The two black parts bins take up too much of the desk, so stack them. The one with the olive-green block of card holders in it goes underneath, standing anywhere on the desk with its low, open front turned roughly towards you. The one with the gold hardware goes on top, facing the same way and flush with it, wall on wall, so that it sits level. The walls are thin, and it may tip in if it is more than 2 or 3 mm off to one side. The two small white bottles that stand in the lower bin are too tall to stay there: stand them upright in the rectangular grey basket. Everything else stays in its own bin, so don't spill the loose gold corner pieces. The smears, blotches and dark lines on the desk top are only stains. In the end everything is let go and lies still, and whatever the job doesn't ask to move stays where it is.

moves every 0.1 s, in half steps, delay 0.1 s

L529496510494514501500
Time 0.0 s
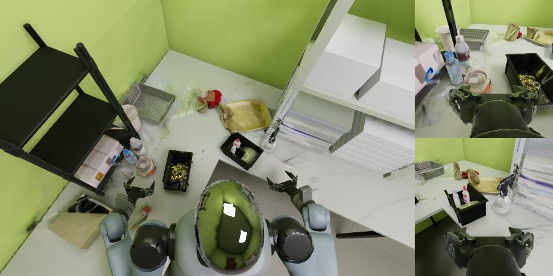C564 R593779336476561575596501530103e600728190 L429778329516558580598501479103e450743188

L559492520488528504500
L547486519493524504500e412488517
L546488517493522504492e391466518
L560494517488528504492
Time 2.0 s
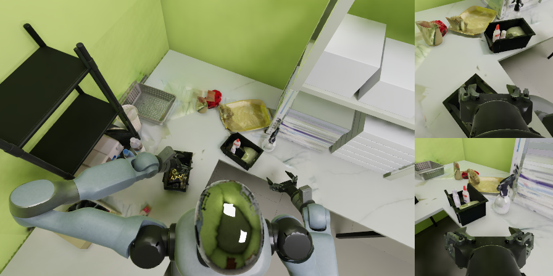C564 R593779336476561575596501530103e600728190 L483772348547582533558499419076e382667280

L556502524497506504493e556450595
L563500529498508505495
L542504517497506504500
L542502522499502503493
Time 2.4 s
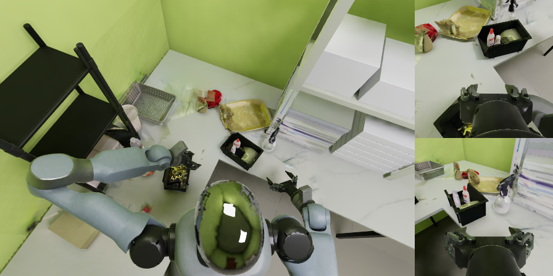C564 R593779336476561575596501530103e600728190 L495772352547584528553499415069e394658299

L556504524499500503493
L569502526501502502495
L545502518e548484548
L545504518501496502493e549488545
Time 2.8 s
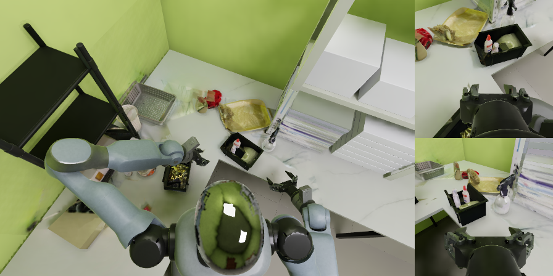C564 R593779336476561575596501530103e600728190 L507772356546584527553499415063e404657311

L554506524501492502493
L571504525500494500495
L544504521
L546504522502492499492
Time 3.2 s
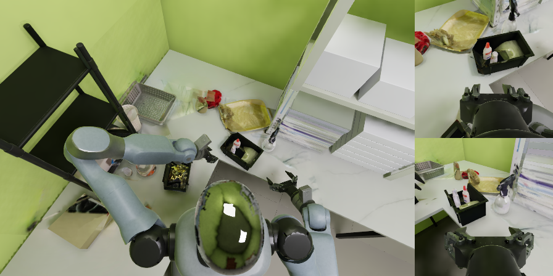C564 R593779336476561575596501530103e600728190 L517773360544585529556500417056e414657320

L556510524502486499492
L568510520504488498495
L545506518504490498500
L537506515502490499492
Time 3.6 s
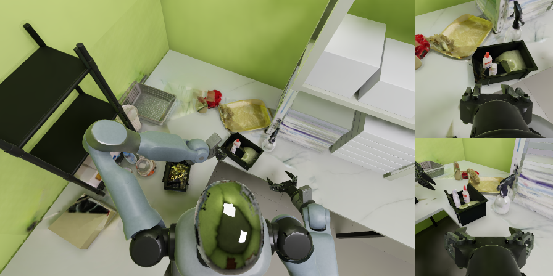C564 R593779336476561575596501530103e600728190 L529775364542584535563501423049e425660328

L535506516502486499492
L535506512501490497495
L527506509502492499500
L521504510502492499500
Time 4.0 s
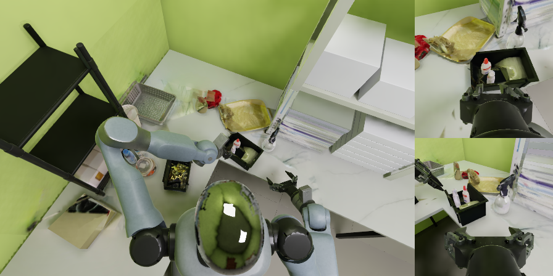C564 R593779336476561575596501530103e600728190 L535776367539583539570501428041e431663332

L521502505501494497500e508526512
L512504507e502526508
L512504505500496500500
L511502508
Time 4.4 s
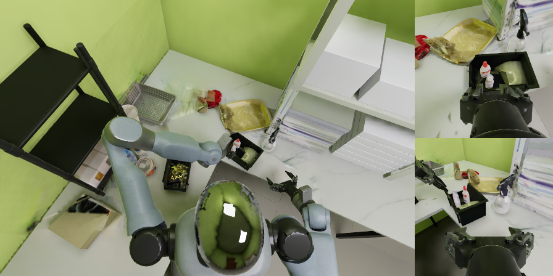C564 R593779336476561575596501530103e600728190 L538777368538583541572501430041e433666334

L513502505502496499500
L510502506502494499500e502526508
L507502501e497522504
hold
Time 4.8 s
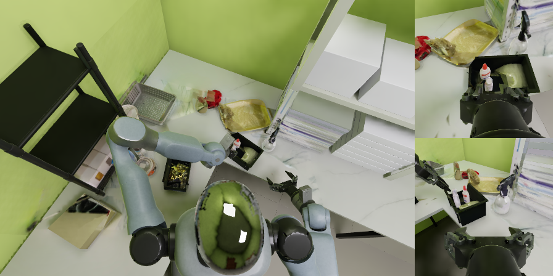C564 R593779336476561575596501530103e600728190 L541777368537582543574502432041e435668335

hold
hold
L504514513
L508526521
L505526515
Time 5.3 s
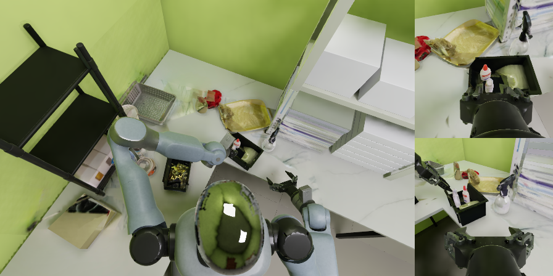C564 R593779336476561575596501530103e600728190 L542779371537582543574502432041e435671336

L506520513e498530505
L509518509e498534505
L505518506
L503508505
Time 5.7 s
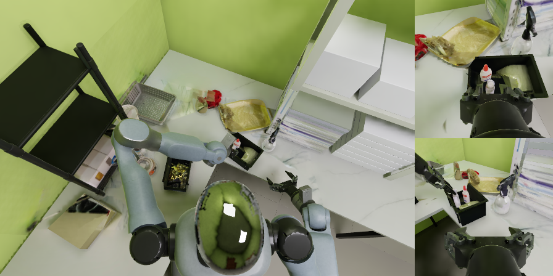C564 R593779336476561575596501530103e600728190 L543783373537582543574502433041e436676337

L504508504
L506510504e496524502
L505512502e494528501
L504512503
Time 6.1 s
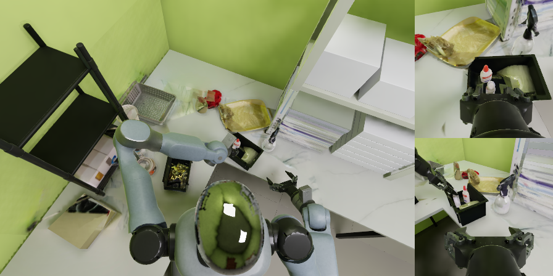C564 R593779336476561575596501530103e600728190 L544784373537582543574502432041e437678337

L503508505
L504504503500500500460
L502502499500500500460
L502502499500500500471
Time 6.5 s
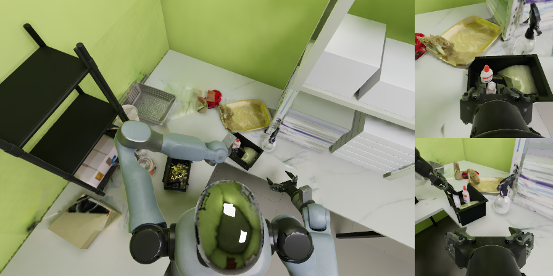C564 R593779336476561575596501530103e600728190 L544786374537582543574502433024e437680338

L502502499500500500481
L502502499500500500481
L501502497500500500481
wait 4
L499466498500490500490
L499432498498478501490
L508402503501476497490
